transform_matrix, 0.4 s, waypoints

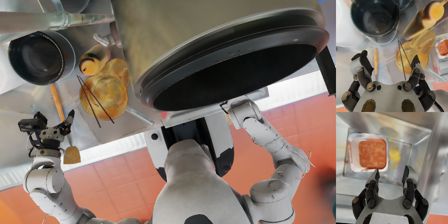R 370 -251 39, 60 5 -80, 22 -97 10, 66. L 447 387 233, 66 -19 -73, -20 -98 7, 107. Camera 636 -83 1059, -35 10 -93, -30 -95 1
right matrix: 0.772 0.218 0.597 0.370 0.236 -0.970 0.049 -0.251 0.590 0.104 -0.800 0.039; gripper: 0.066
left matrix: 0.726 -0.197 0.659 0.447 -0.096 -0.978 -0.186 0.387 0.681 0.071 -0.729 0.233; gripper: 0.107

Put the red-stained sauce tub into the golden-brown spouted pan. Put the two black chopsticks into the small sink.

right matrix: 0.757 0.210 0.619 0.364 0.242 -0.970 0.033 -0.154 0.607 0.125 -0.785 0.024; gripper: 0.061
left matrix: 0.832 -0.048 0.553 0.431 -0.016 -0.998 -0.062 0.341 0.555 0.043 -0.831 0.194; gripper: 0.093
